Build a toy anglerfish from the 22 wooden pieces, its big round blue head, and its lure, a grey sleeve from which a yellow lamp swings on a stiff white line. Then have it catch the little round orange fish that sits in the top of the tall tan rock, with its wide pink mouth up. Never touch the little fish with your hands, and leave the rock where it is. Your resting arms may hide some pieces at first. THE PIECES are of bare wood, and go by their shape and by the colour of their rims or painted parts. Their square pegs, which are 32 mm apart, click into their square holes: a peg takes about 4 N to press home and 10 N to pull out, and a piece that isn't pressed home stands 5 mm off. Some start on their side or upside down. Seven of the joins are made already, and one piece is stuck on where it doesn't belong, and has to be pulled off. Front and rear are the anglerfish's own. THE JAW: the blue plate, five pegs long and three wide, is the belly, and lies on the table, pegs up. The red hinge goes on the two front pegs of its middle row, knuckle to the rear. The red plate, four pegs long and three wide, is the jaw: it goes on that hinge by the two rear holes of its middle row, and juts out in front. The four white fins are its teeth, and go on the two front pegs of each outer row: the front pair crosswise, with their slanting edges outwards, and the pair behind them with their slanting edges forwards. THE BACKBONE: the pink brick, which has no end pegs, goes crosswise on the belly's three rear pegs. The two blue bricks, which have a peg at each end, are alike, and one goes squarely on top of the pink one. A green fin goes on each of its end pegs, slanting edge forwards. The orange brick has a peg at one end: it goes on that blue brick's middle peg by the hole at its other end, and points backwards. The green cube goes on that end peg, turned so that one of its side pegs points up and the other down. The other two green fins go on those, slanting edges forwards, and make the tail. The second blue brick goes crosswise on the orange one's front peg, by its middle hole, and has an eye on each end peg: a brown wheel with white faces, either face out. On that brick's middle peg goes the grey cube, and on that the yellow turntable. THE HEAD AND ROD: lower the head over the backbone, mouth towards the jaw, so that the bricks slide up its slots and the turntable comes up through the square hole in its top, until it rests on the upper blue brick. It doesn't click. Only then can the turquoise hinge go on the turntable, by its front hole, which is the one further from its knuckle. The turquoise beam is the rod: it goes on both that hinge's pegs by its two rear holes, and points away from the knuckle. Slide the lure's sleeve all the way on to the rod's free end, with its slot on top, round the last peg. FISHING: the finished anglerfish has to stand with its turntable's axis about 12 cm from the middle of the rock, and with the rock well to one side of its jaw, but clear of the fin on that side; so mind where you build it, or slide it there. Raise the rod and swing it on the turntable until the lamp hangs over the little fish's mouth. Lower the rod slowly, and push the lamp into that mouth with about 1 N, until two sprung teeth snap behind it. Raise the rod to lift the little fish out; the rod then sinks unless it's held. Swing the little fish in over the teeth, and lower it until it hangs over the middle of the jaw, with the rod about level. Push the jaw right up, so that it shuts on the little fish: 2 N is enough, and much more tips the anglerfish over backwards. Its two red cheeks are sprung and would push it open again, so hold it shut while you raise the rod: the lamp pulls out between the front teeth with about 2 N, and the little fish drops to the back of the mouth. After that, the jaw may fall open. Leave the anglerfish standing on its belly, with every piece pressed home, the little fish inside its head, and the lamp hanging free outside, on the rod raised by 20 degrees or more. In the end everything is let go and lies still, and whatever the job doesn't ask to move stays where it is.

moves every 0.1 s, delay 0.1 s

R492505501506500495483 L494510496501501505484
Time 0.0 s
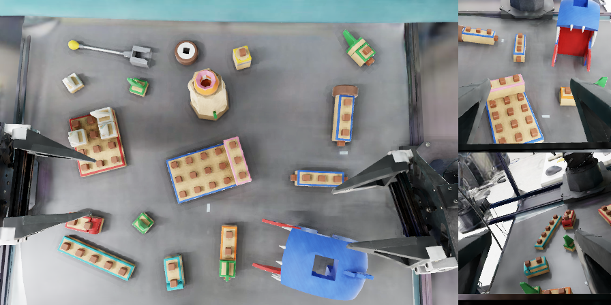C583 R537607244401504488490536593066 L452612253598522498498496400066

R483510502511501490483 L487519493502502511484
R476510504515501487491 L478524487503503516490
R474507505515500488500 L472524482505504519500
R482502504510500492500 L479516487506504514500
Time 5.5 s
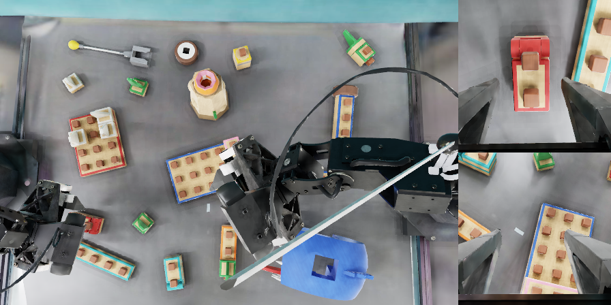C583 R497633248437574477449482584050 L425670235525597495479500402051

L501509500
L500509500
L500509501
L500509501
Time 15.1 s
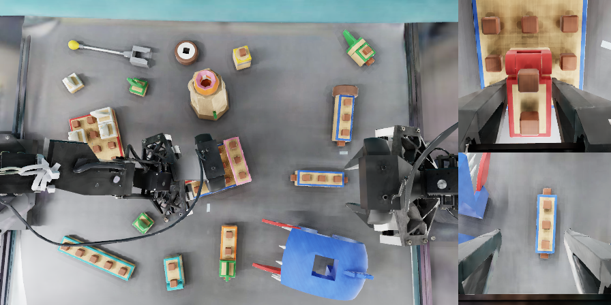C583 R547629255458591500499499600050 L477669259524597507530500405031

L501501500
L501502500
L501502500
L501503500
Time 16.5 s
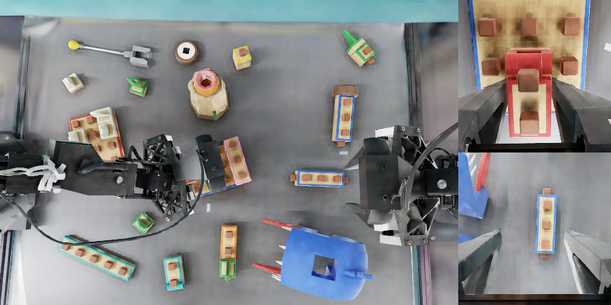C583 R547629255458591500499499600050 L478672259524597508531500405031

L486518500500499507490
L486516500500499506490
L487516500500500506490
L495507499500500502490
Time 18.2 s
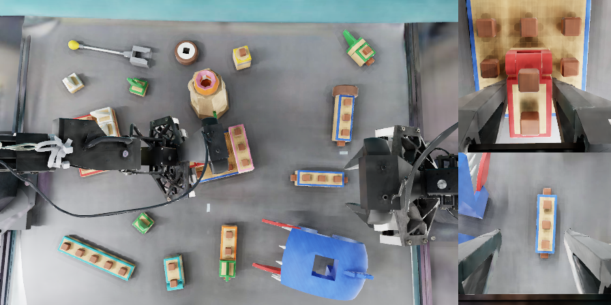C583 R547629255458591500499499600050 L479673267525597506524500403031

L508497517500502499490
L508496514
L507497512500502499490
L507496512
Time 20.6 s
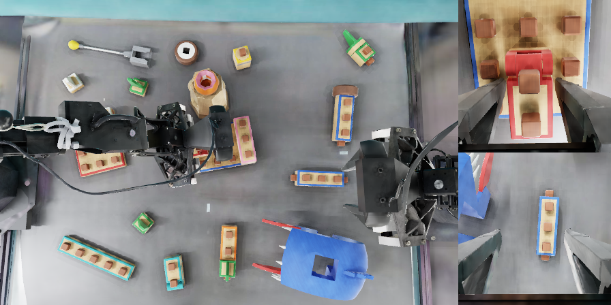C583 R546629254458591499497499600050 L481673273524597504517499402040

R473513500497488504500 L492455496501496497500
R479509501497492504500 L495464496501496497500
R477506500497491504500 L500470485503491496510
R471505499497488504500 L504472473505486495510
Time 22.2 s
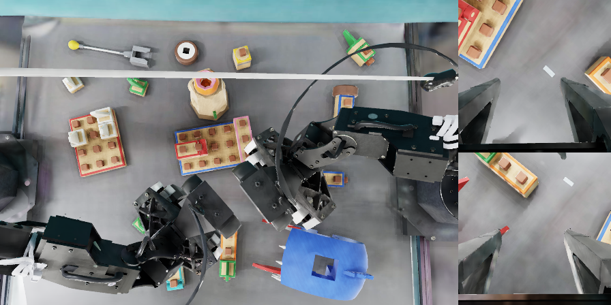C583 R513641249460583462438506579050 L486651245527589536569508428049

R478501501497491505500 L508497470505490497500
R475505501497488506500 L510497467506486495500
R480502502497492505500 L507497475505489496500
R481505502496491504500 L507496469506489496500
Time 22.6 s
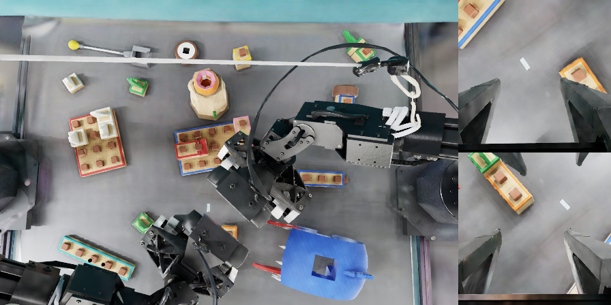C583 R504645248464580453426506567050 L490652235523586546582509443049

R480509502496488505500 L510495467506485495500
R484506503497491505500 L507496475505489496500
R486508502497491505500 L506497471505489496500
R484512502497488506500 L509496466506485495500
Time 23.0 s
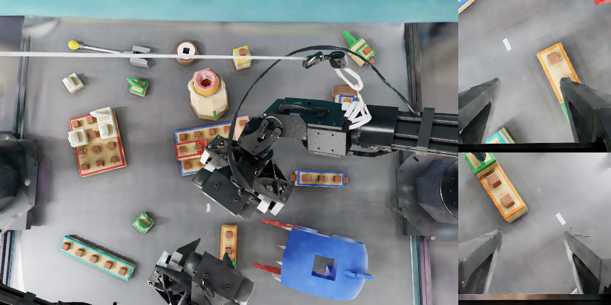C583 R500651247469578446418507557050 L492652226519582554589509456049

R488508503497491505500 L506497476505489496500
R488509502497491505500 L505498471506489496500
R486510501497489506500 L507499469506486494500
R489507501497491505500 L505498476505488495500
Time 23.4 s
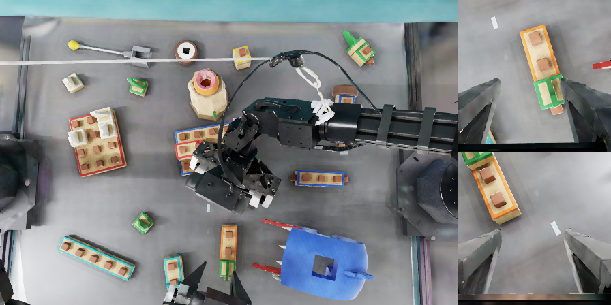C583 R496659246475575439410505543050 L496654215512578561596507473049

R490504500497492505500 L504500478504490495500
R490504499497493505500 L502503473504492496500
R490504499497493504500 L499506468504493497500
R491500498498494504500 L495505467504496497500
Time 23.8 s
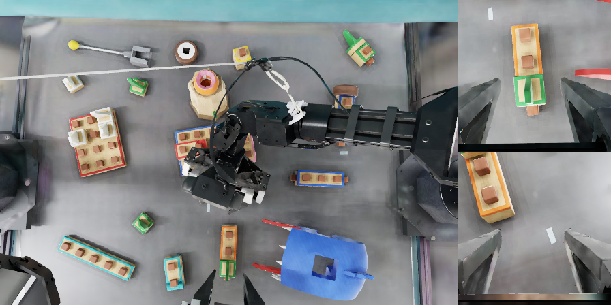C583 R493665245480573435406503533050 L501655214504575566599503490049

R493497498498496504500 L492505471504499498500
R494495496499497504500 L489506474503502499500
R494494495499498504500 L487508476503503499500
R494493494499498504500 L487509478503503500500
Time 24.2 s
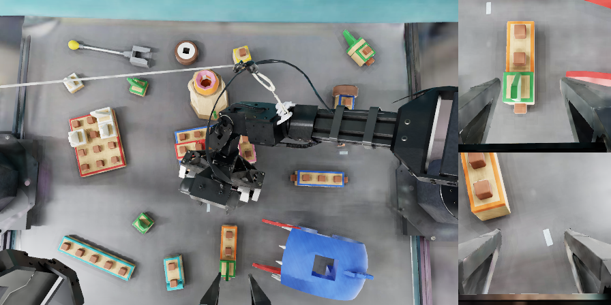C583 R492669245483572433404503528050 L503656213501573568600500499049

R494493494499498503500 L487511479503503501500
R494493494499498503500 L487513481504503501500
R495492495499498503500 L486511480503504501500
R496490497499499504500 L486510478503505501500
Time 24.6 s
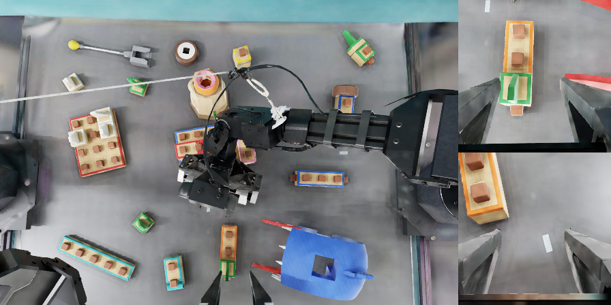C583 R492670243484572432404503526050 L503658214500573568600499501049

R495487498499500504500 L485508477503505502500
R496488499499500503500 L485505476503506502500
R497488499499500503500 L485505476503506502500
R497488499499500503500 L485505475503506502500
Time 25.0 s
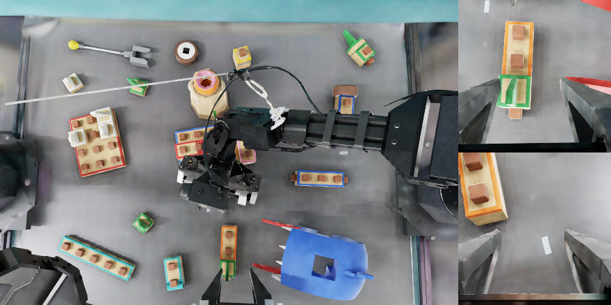C583 R491671243483571432403502526050 L503659214500573568600498502049

R497488499 L486505475503506502500
R497490500 L487504475502506502500
R498492500 L488505475502506501500
R499494500 L488505475502506501500
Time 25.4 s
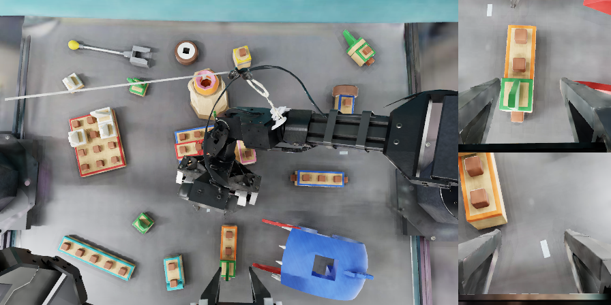C583 R491669242483571431403501526050 L503658215499572569600499503049

R499496500 L489504475501506501500
R499499500 L489505474501506501500
L488505474501506501500
L488505474501506501500
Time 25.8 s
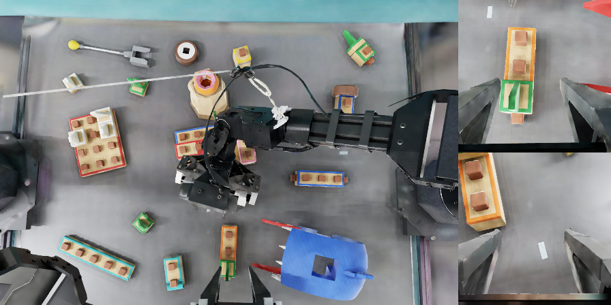C583 R491668242482570431403500526050 L503658215499572570600499503049

L486509470501507502500
L483513466500508502500
L480517462500508501500
L477520457501509502500
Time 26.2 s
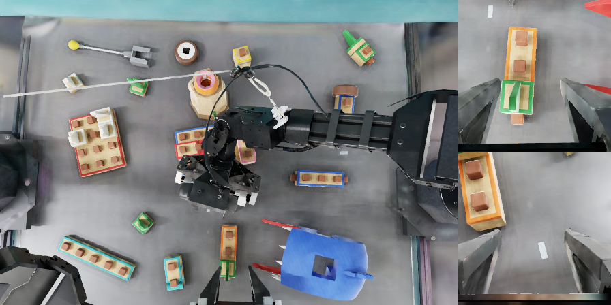C583 R491668242482570431403500526050 L502659216499572569600498504049

L500500500500500500500
L500500500
L499501499
L501501499
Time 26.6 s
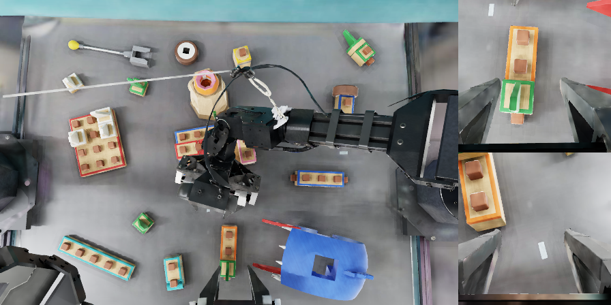C583 R491668242482570431403500526050 L502659216499573569600497505049

L502501499
L503499499
L503499500
L503498500
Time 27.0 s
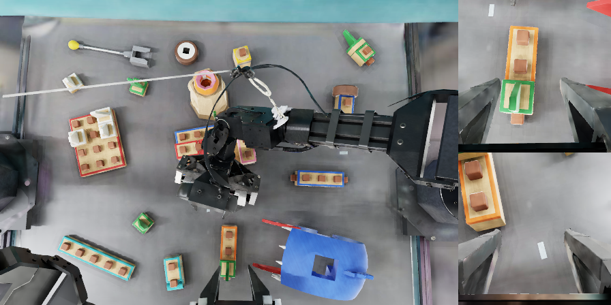C583 R490668242482570431403500526050 L502659216498572569600498505049

L503497500
L503496500
L504495501
L505494501
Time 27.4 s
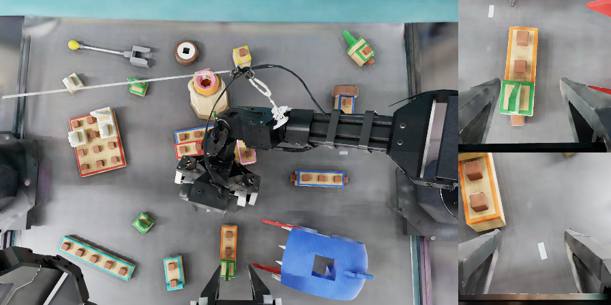C583 R490668242482570431403500526050 L502659216498572570600499504049

L505495502
L505493502
L505494502
L504494502
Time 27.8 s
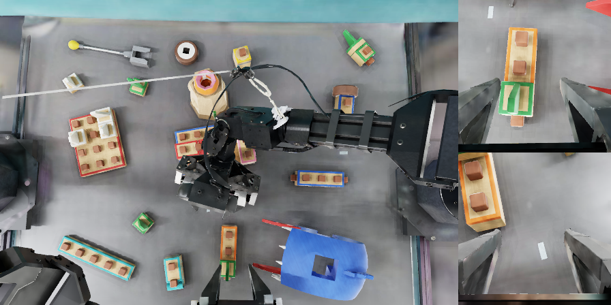C583 R490668242482570431403500526050 L503660216497571570600500504049

L504493502
L504493502
L504492501493501498500
L503491500488502498500
L500491498485503498500
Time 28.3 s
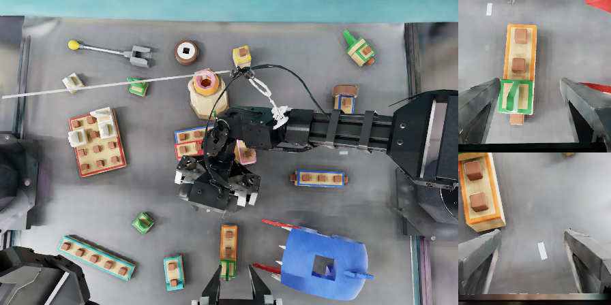C583 R490668242482570431403500526050 L503660215498574568600500502049

L499489499485502498500
L500486500486501497500
L502486504488499497500
L503486506490498497500
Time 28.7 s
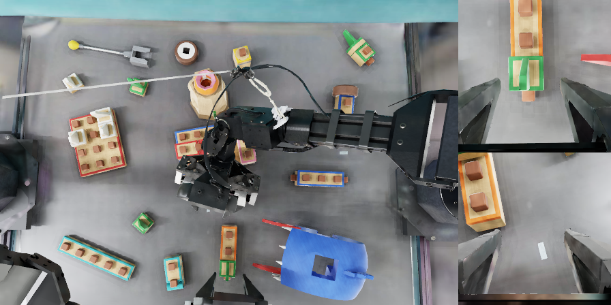C583 R490668242482570431403500526050 L500663211501582557600502495049

L504486507490497497500
L506486509492497496500
L508484511494496496500
L509482513495495496500
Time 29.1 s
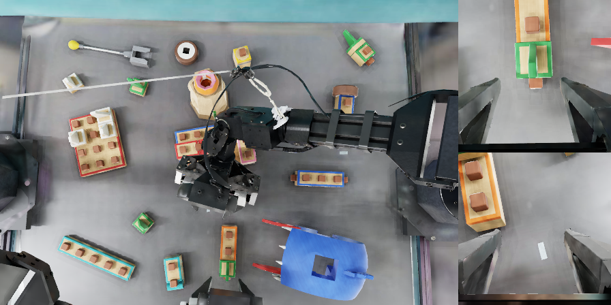C583 R490668242482570431403500526050 L498664209502586551600502493049

L510482514496495496500
L510481514496495496500
L511481514497495496500
L510483515497495496500
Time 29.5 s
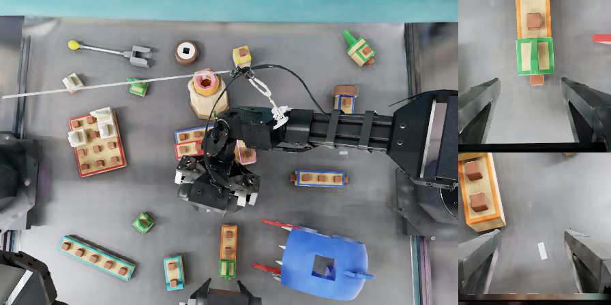C583 R490668242482570431403500526050 L498664208502586550600502493049

L510489516498496497500
L509493516499496498500
L508497517500496499500
L506499514500497500500
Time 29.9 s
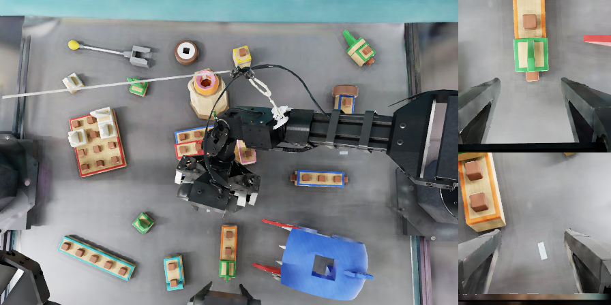C583 R490668242482570431403500526050 L499660208504588548600499494049

L504499509
L501499502
hold
L500499498
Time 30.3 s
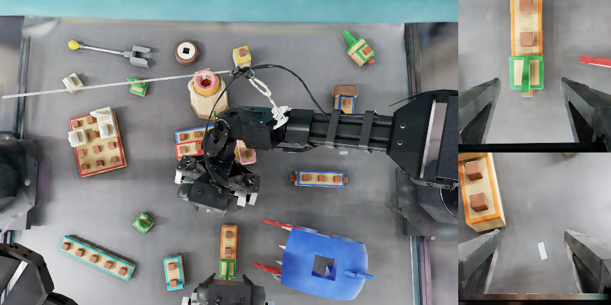C583 R490668242482570431403500526050 L500660212503588548600499497049

L500499498
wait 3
L498502498
L497503496
L497504497
L496505499
L496507501
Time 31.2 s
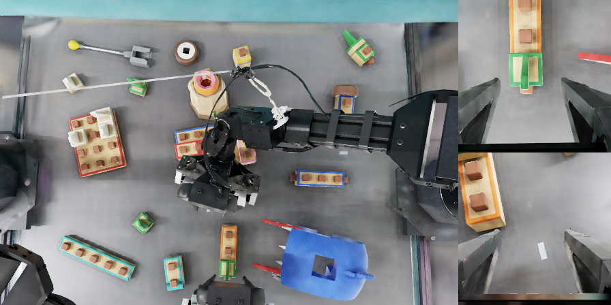C583 R490668242482570431403500526050 L500660211503588548600498496049

L497508503
L498509504
L498510505
L499511505
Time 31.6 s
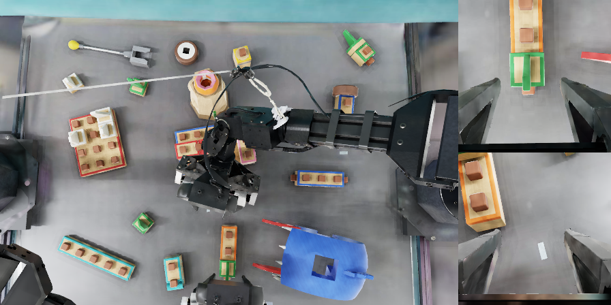C583 R490668242482570431403500526050 L500662211504588548600498496049

L499513507
L499514509
L500514511
L500512510
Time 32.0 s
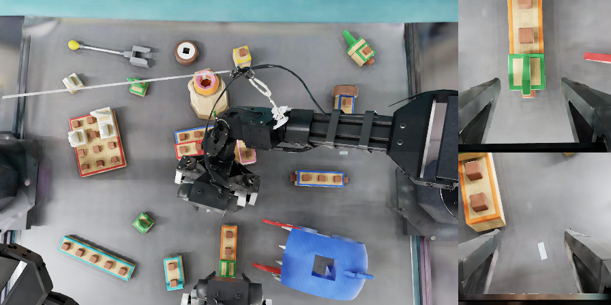C583 R490668242482570431403500526050 L500664212504588547600498495049

L499512510
L498513509
L498514509
L498511508
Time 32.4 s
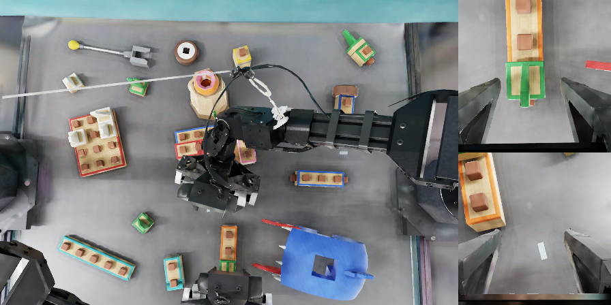C583 R490668242482570431403500526050 L500666213504588547600498495049

L498509507
L499507506
L498506505
L498506504
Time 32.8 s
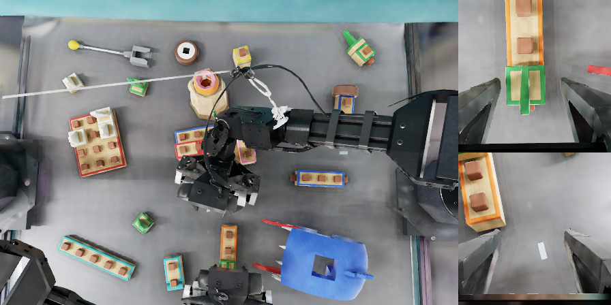C583 R490668242482570431403500526050 L500668214504588547600498496049

L499505503
L499504502
L499504501
L499504500
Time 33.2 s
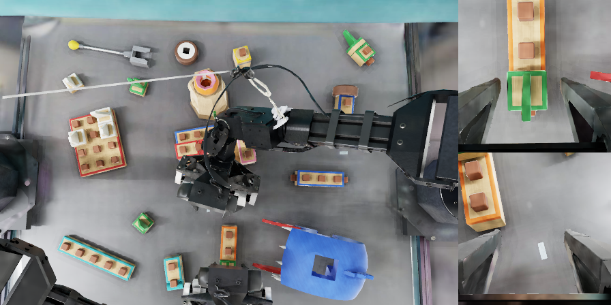C583 R490668242482570431403500526050 L500668215504588548600498496049

L500503500
L500503500
L500502500
hold
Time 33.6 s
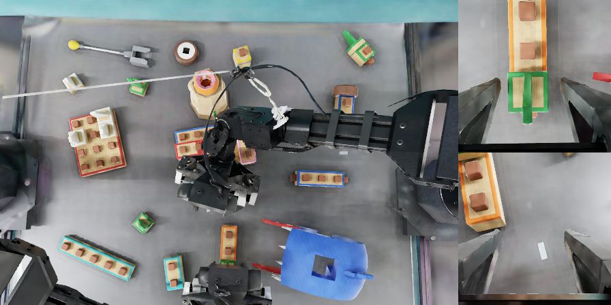C583 R490668242482570431403500526050 L500669215503588548600499496049

hold
L500499500500499500460
L500499500500499500460
L501499499500500499465
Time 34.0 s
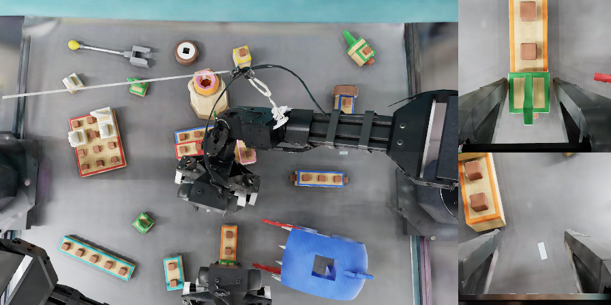C583 R490668242482570431403500526050 L499669215502587548600499497033

L501499499500500499471
L501499499500500500471
L501499500500500500471
hold
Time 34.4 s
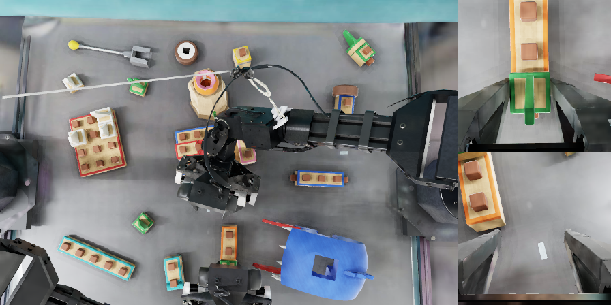C583 R490668242482570431403500526050 L500669215502587548600499497030

hold
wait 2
R500500498499498500500 L498499500
R499498496498497500500 L496498500
R498497491496493501500 L492498502500498500490
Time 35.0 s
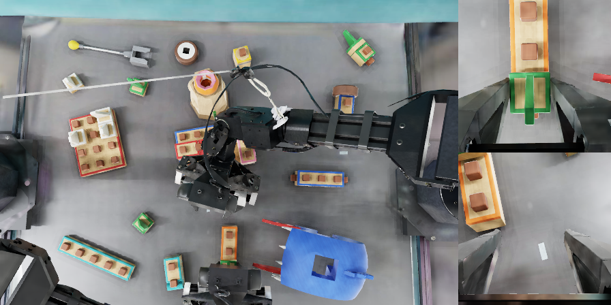C583 R490668242482570431403500525050 L500669215503587548600499497030

R498496485495489501500 L487498503500497500490
R499496480493486501500 L484498504500496500490
R498495480493487501500 L483497503499497500490
R498495484494489501500 L485498501
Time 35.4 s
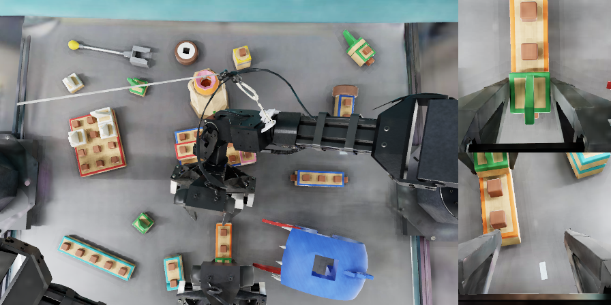C583 R490667238491565425401501513050 L497669217501587549600498501030

R499496486495491501500 L487498500500498500490
R499496489496492501500 L488499500
R499496490497493501500 L489499500499498500490
R499497490497494501500 L489498500
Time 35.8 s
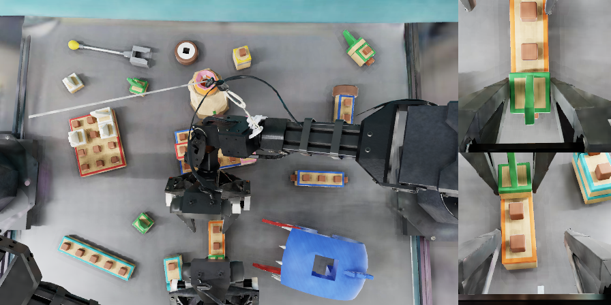C583 R490666234498561421400501503050 L494669218500587549600498504030

R499498492497495501500 L491498499
R499498493497496500500 L491499498
R499497493498495501500 L491499499500499501490
R499497495498497501500 L492499498
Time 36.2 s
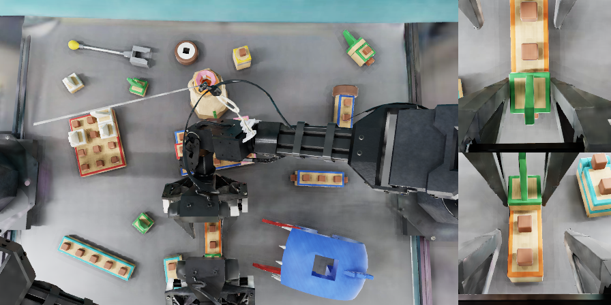C583 R489665231503558419400500497050 L492669218500587549600498505030

R500498496 L493499498
R500499498 L494499497
R500499498 L494499497
L494499497
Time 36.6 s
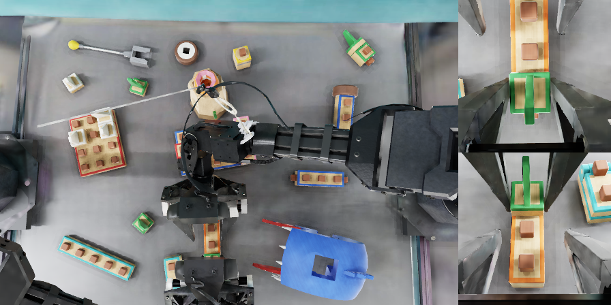C583 R489665230504557418400500495050 L492669219499587549600498505030

L496499498
L497499498
L499499498
L499499498
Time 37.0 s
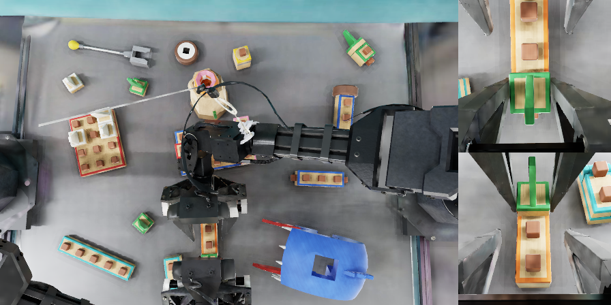C583 R489664230504557418400500495050 L490669218498587549600499506030

hold
hold
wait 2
R499505498
R499509495
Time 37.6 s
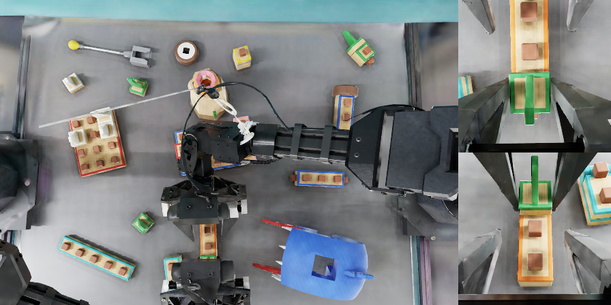C583 R489665230504557418400499495050 L490669218498587549600499505030

R500512491
R500515490
R502516490
R503516491
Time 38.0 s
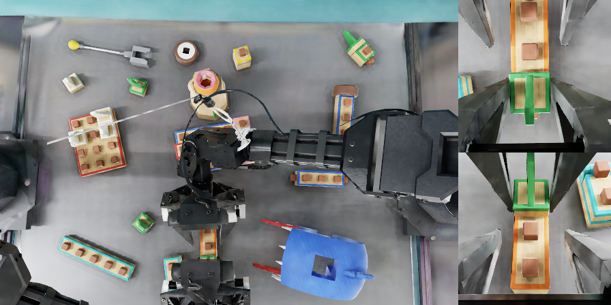C583 R489668227503557418400498495050 L490669218498587549600499505030

R503513494
R503511494
R503510495
R503510495
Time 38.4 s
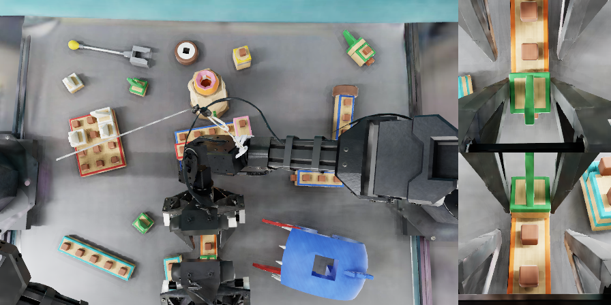C583 R489672225503557418400498495050 L490669218498587549600499505030

R504508496
R504508496
R503508496
R503507497
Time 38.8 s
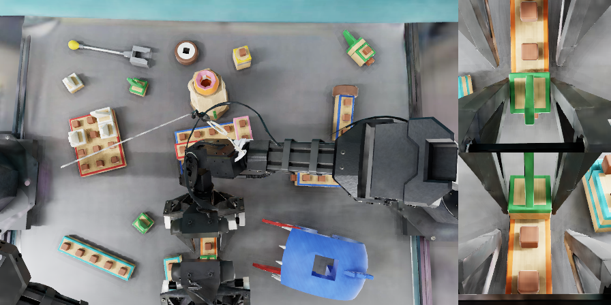C583 R489674224503557418400498495050 L490669218498587549600499505030

R503505499
R503503499
R503503500
R503503500
R503503500
R503502500
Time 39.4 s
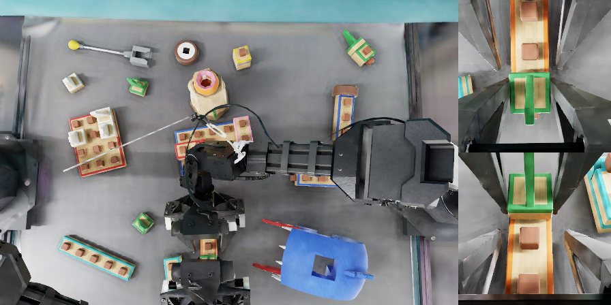C583 R489675223503557418400499495050 L490669218498587549600499505030

R502501500
hold
hold
R500500500500500500460
